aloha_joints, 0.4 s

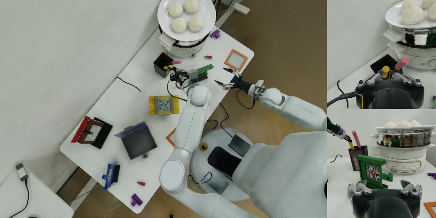R joints -100 68 37 110 26 -2 0, 410 -331 105, 94 2 -33, -1 -100 -8, 91. L joints -8 -83 68 -76 -86 23 -46, 643 -174 179, 74 -31 -59, -55 -79 -27, 16. Camera 434 161 1176, 10 -13 -99, -80 -60 0
[-0.142, -1.447, 1.192, -1.330, -1.501, 0.404, -0.798, 0.18, -1.753, 1.193, 0.651, 1.922, 0.457, -0.029, -0.001, 1.00]

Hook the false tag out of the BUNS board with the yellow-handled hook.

[-0.162, -1.435, 1.169, -1.381, -1.529, 0.435, -0.836, 0.00, -1.753, 1.193, 0.651, 1.922, 0.457, -0.029, -0.001, 1.00]
